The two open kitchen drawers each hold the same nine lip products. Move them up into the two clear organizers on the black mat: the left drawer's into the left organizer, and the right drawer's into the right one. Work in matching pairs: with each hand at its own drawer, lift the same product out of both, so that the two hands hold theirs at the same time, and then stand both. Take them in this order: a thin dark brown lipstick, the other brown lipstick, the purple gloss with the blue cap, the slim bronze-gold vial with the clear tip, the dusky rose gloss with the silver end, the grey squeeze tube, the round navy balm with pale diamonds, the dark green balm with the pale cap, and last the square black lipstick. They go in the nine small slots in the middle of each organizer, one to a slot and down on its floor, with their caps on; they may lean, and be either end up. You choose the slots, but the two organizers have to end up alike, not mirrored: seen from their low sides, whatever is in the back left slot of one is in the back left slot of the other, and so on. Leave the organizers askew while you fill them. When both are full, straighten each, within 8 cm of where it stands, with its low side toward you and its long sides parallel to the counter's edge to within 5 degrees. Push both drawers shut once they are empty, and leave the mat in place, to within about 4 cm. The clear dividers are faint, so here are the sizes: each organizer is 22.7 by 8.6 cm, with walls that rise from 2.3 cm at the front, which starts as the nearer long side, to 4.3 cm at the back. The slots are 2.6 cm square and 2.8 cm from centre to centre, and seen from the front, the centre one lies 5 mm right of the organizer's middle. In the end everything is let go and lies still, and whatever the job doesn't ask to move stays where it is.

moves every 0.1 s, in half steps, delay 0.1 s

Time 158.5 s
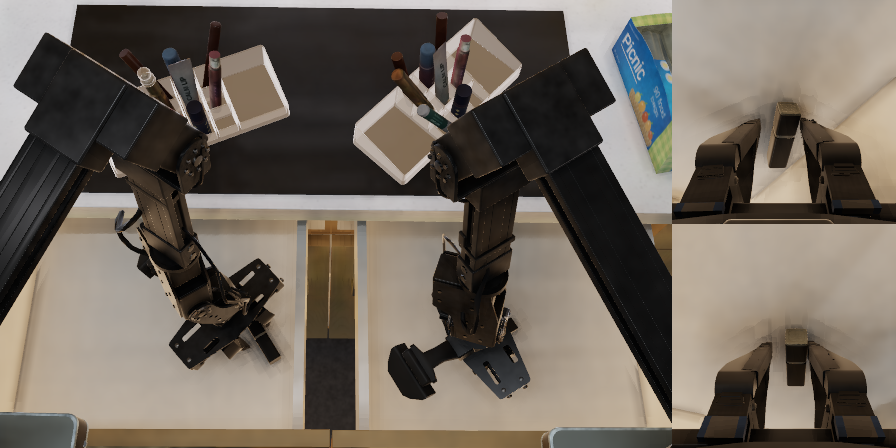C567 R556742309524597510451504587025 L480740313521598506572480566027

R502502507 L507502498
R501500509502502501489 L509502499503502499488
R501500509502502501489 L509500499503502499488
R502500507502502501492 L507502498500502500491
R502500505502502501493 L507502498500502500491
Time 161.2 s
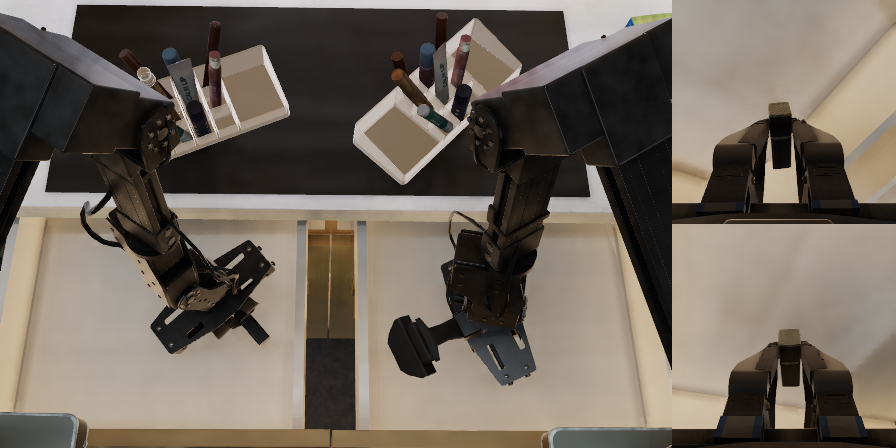C567 R553724312515598514462493592017 L477724316518597515576476561018

R508430541515524534490 L496442533530506511490
R508430541515522534490 L498442533529506513490
R507430543515522534490 L499442536531506514490
R509434544514524535490 L500442534531506514490
R508436546516524536490 L500444534532506517490
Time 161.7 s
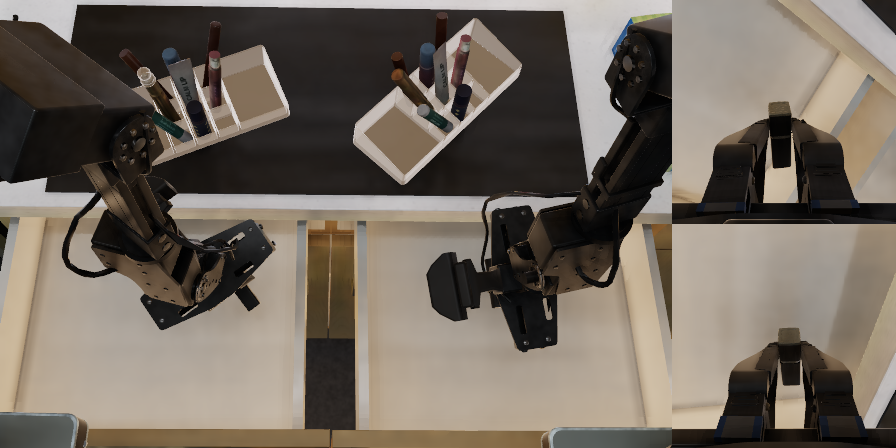C567 R554709321493597524487475596017 L475711324510593536582472550018

R511438549516522536490 L504444536531504518490
R509438550514522537490 L506444534531504520490
R509442555514522537490 L507446537531504520490
R510444557514520537490 L507446539533504521490
R510450564513520539490 L510448542532504523490
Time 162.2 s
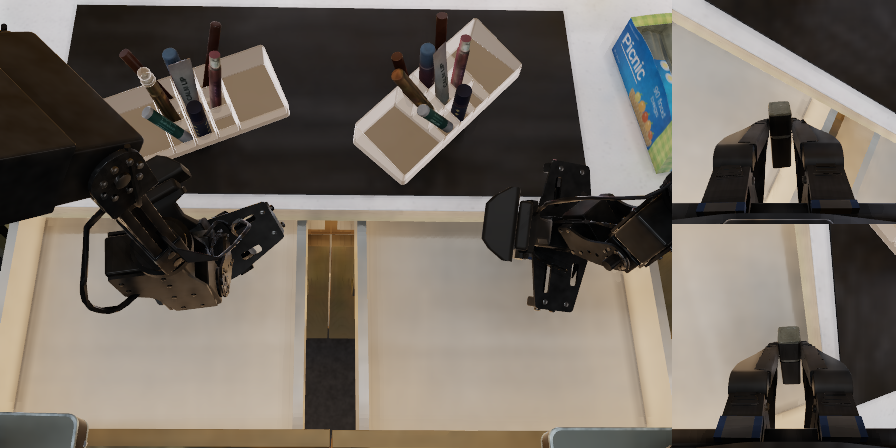C567 R555695331472589536515466593017 L474699332498583556588475540018

R509452572512520541490 L515450544531504525490
R510456579511520543490 L518450548531502525490
R510460581510518542490 L517454550531502525490
R510466585510518542490 L520456553531502525490
R509476583507518543490 L520462555530502527490
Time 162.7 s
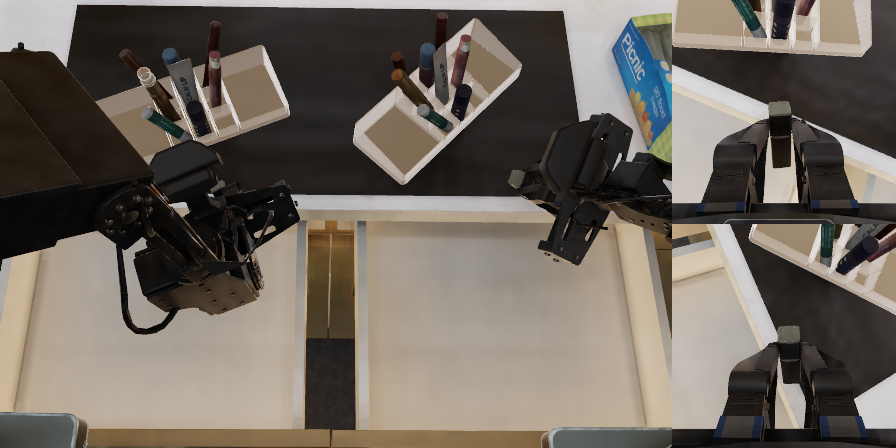C567 R556685345453575547540470587017 L474688341484566573593485534017

R505482583504516546490 L517472551530500529490
R507484582502518546490 L516474553529500530490
R503486582502516546490 L513480554529500530490
R498490583502516546490 L513482556529500530490
R495494581502514546490 L507490560528498532490
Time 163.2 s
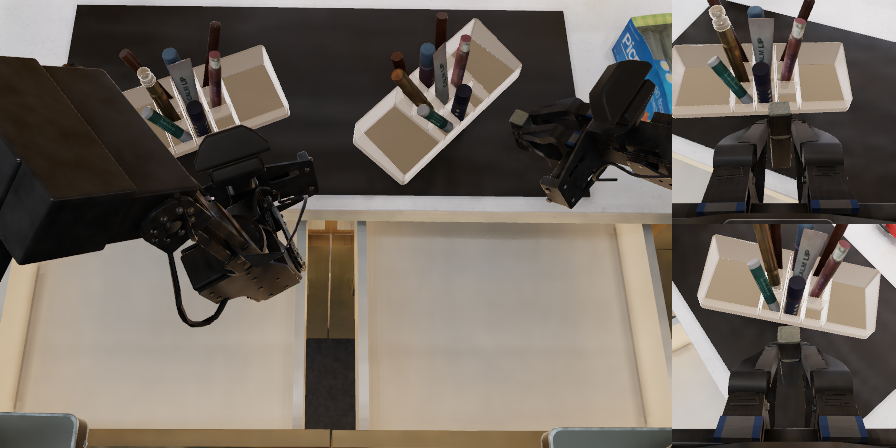C567 R555680360439558554557484581017 L475682351472547584594498533017

R492496576503514544490 L501492558526496532490
R498498555501510530490 L500496545518498520490
R493500547501510526490 L495500541517498517490
R489502545501508526490 L498502540515498516490
R485502544501508524490 L496502539515498516490
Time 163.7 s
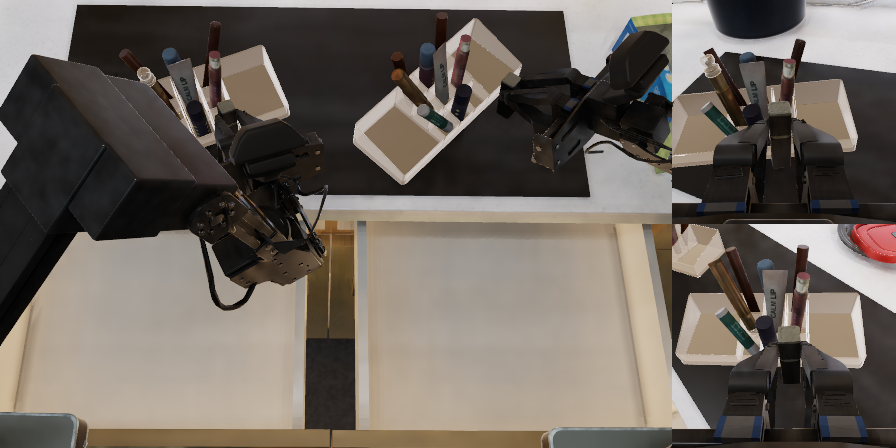C567 R553679373430539560566504575017 L474680362463526589593512536017

R484500537503506520490 L498502533514500514490
R489498530503504514490 L501502524509500510490
R491498524503502514490 L502500522508500507490
R491500524504504512490 L503500520508500507490
R493502523502504511490 L501502520508500507490
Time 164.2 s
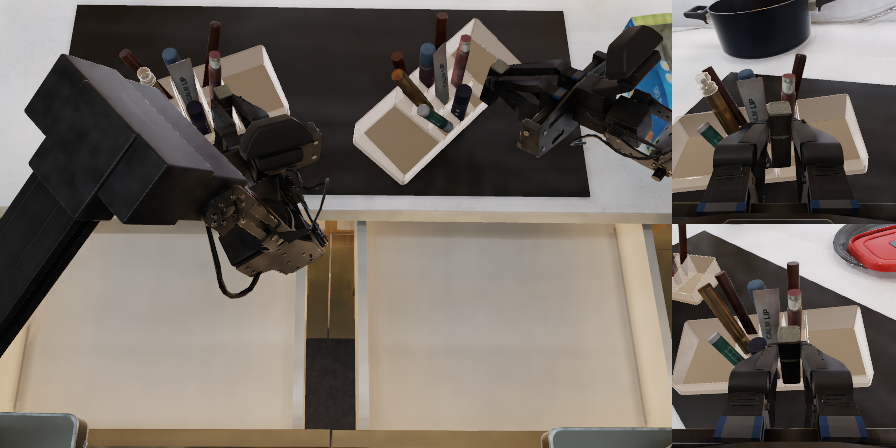C567 R550680377428531562567512573017 L473681367460517590591517538017

R489498524502504511490 L500504522508500507490
R489498524501504513490 L498504521508500507490
R492498521503502510490 L502502516506502507490
R498498516504502506490 L504500512505502504490
R503498514 L507498509
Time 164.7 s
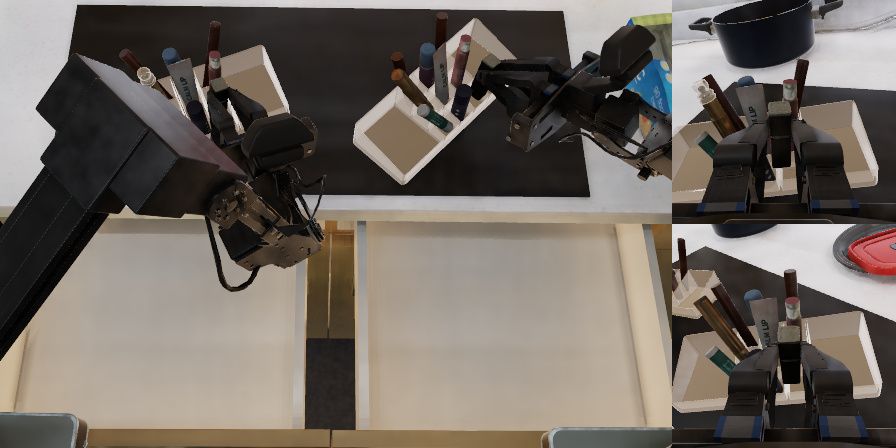C567 R547680380427527563568517571017 L471681370458512590590520539017

R502496511 L509500505
R503496510 L507500505
R504496512 L506500507
R502500507 L507500505
R502500505 L504500501
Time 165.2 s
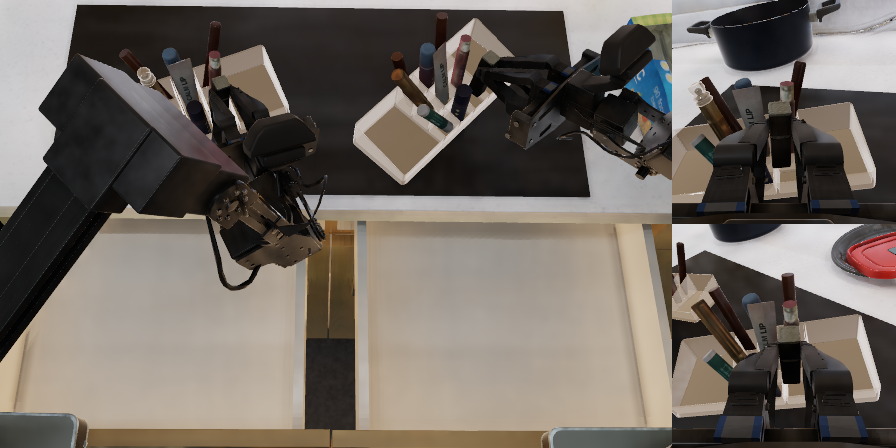C567 R547680381427525564568517571017 L472681371459511591590520538017

hold
hold
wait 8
R500506500497498497490 L502504501500498496490
R500512500494498493490 L503506499497498490490
R502514501496498494490 L502512501497498492490
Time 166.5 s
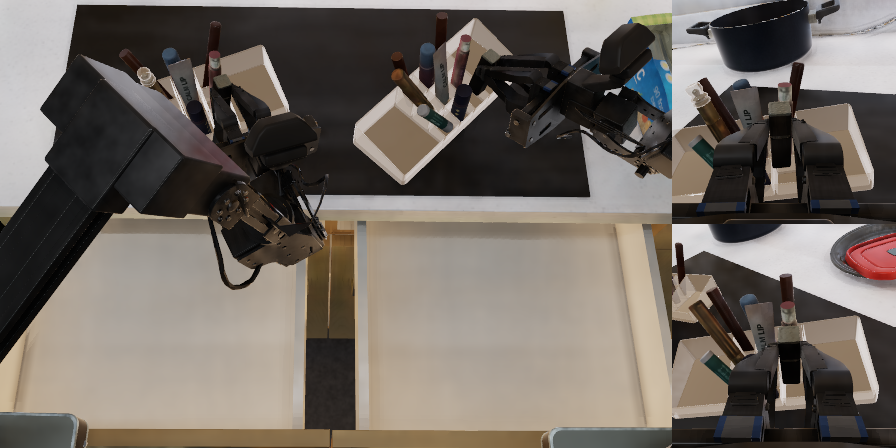C567 R548680381427526564568517571017 L472681371459511591590519539017

R499516502 L504514501
R496520500 L499518502
R496524499 L499520502
R498516499 L497516501
R496516499 L497514501
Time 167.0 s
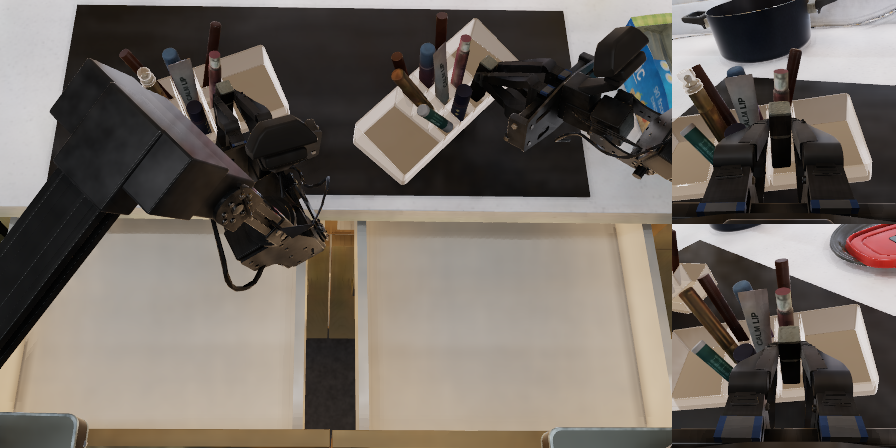C567 R548684381427528563568517571017 L473685371459513590590518539017

R493514502 L497514503
R496512500 L497512503
R494514498 L495512502
R496514500 L495514502
R496512499 L495512502
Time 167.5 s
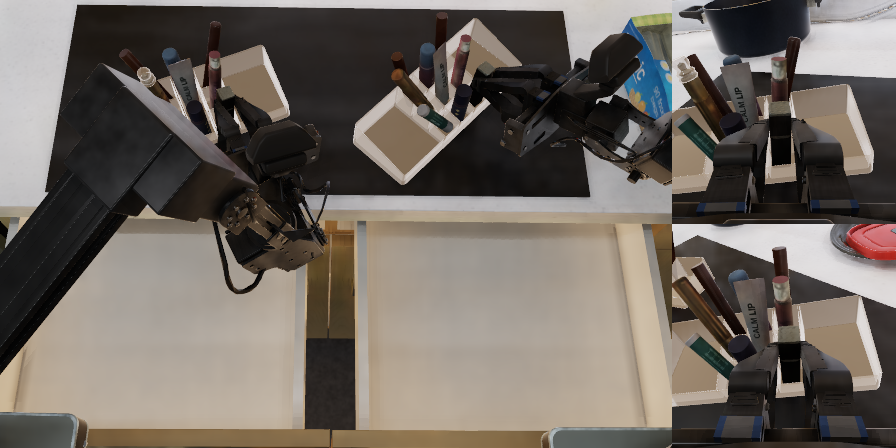C567 R548687381427528563568517571017 L472688371459513590590518538017

R496506499 L495508502
R496502500 L495502502
R496502499 L495498502
R496502499 L497498503
R496500499 L497498501
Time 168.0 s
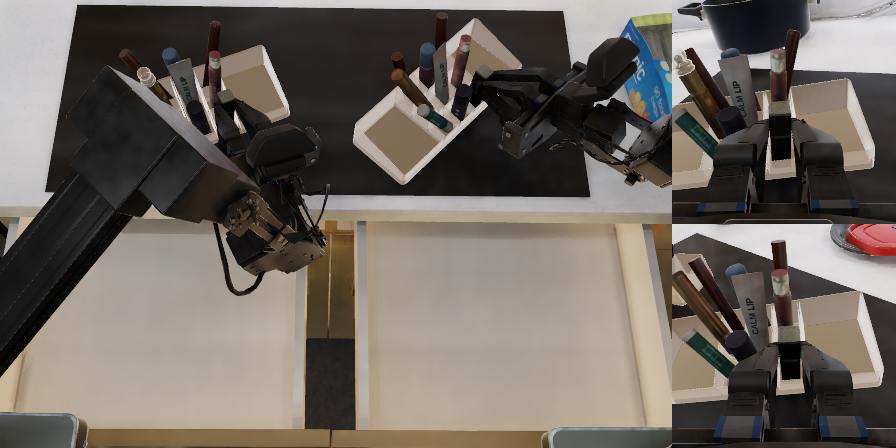C567 R547688381427528563568517571017 L472689371459513590590518538017

L497498501
L499498502
hold
hold
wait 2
R500500500500500500514 L500500500500500500514
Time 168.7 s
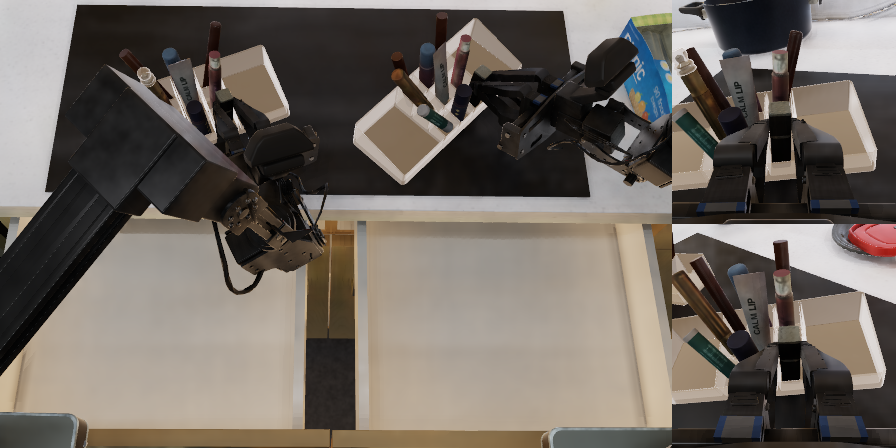C567 R547688381427528563568517572017 L472689371459513590590518539017

R500500500500500500506 L500500500500500500506
hold
hold
hold
hold
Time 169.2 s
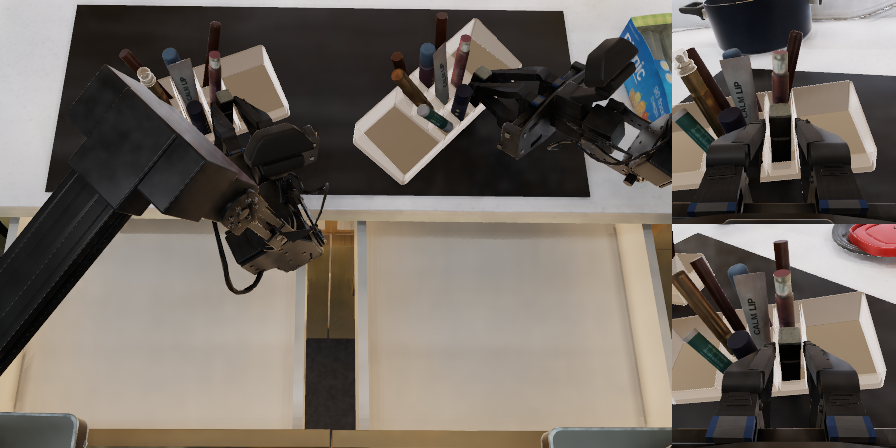C567 R547688381427528563568517572022 L472689371459513590590517539023

hold
R512498490 L508496486
R525494480 L513494471
R547482467 L528484449
R566466461 L543470433
R558466473 L539470449
R515470465497504492500 L501476460492502493500
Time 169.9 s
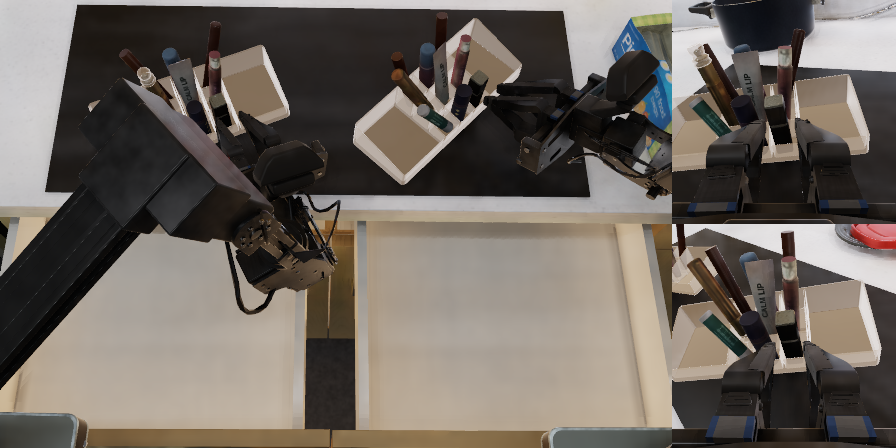C567 R553687375427528562567517572022 L475687364458513590590517540023

R474478451493500485500 L453482465482498487500
R458480452491498484500 L445484470480498486500
R451484449489498483500 L434486471477498487500
R449484442488500480500 L430486469474500484500
R459486450489500483500 L439490470477500487500
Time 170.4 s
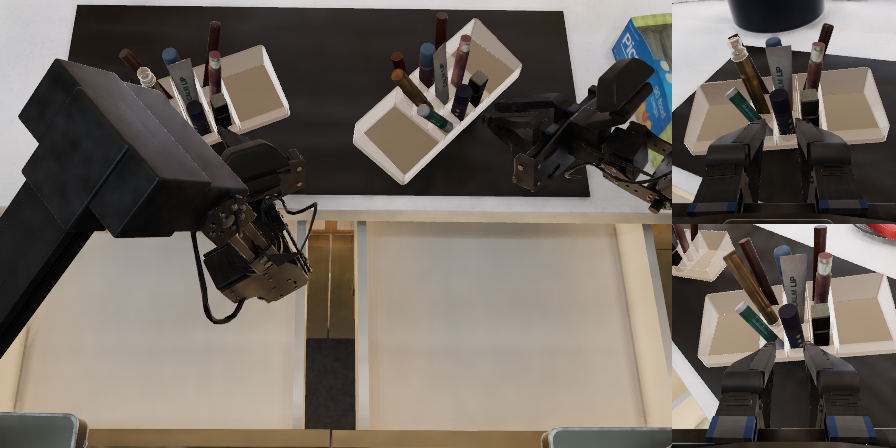C567 R547683366430539560569513572022 L467683357459528587591513539023

R454488448489498483500 L435492469475498486500
R452490445487500478500 L432494465472500483500
R460492455489500483500 L442496472477500487500
R453498454488498480500 L436502476475498486500
R455506455487500478500 L436506476472500483500
